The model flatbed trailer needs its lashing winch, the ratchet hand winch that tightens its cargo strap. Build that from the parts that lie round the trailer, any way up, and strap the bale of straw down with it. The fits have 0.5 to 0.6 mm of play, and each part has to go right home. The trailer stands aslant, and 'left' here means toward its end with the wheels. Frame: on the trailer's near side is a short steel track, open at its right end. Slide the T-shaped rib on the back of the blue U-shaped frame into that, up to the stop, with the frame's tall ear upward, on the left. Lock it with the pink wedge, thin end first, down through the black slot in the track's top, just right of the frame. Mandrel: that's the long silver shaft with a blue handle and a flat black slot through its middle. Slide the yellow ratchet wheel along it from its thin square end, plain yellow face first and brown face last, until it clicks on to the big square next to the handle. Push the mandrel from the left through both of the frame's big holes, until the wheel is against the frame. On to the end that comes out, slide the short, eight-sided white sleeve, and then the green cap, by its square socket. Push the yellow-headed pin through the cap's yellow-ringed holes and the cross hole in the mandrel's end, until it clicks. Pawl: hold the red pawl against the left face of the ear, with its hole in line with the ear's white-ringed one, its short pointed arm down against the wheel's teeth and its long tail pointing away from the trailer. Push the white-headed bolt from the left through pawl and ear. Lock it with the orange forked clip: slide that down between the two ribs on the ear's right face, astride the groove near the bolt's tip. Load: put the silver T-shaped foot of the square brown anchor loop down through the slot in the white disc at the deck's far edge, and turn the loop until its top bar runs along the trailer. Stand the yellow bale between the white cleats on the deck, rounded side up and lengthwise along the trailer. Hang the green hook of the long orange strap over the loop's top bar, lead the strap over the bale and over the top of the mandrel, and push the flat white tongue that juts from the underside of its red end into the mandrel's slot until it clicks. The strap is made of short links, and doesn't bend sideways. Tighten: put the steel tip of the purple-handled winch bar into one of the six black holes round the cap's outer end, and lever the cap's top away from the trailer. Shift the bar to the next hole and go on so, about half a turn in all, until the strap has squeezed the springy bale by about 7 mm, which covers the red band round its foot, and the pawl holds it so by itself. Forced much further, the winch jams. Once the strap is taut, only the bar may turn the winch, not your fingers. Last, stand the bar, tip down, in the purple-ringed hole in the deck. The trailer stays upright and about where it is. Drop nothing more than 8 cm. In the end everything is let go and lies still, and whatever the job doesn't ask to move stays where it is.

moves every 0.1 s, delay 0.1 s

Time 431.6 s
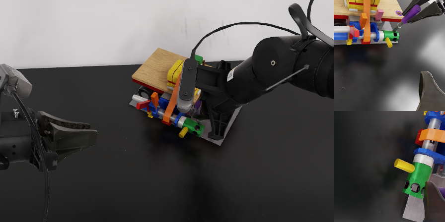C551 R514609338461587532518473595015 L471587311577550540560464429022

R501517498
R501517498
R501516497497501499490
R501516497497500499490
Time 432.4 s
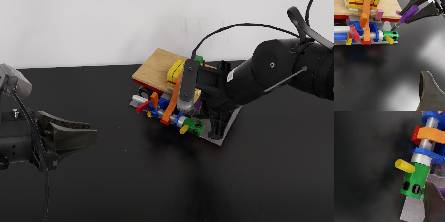C551 R514610339461586533518472594015 L471587311577550540560464429022

hold
R500496497496500501490
R501493495492500501490
R501489494489500502490
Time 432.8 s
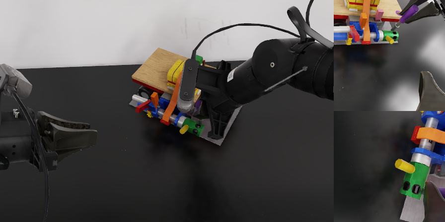C551 R514610339461587532520474595015 L471587311577550540560464429022

R501486492488500503490
R500488493492500502490
R500491493495499501490
R499494494497499501490
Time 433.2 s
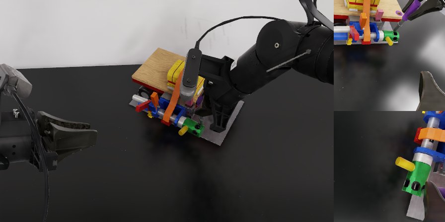C551 R515608339460588525521482596015 L471587311577550540560464429022

R499495494
R499495494
R499495494
R499496495
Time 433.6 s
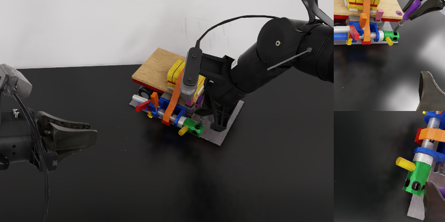C551 R515608339459588524521483596015 L471587311577550540560464429022

R499497495
R499498496
hold
R500499502
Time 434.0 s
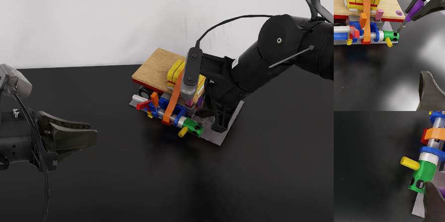C551 R515607337459589521520486597015 L471587311577550540560464429022

R500499503
R500499503
R500499502
R500499502
R499498502501500502490
R498497502502500503490
R498497502502500503490
R499497503
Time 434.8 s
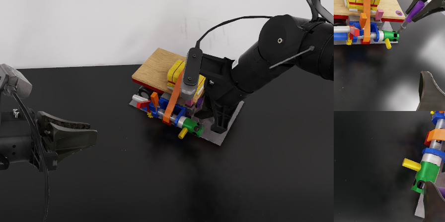C551 R514607336457588520520488597015 L471587311577550540560464429022

R500496505503500501490
R501497506503501501490
R501496506503501501490
R501496506503500501490
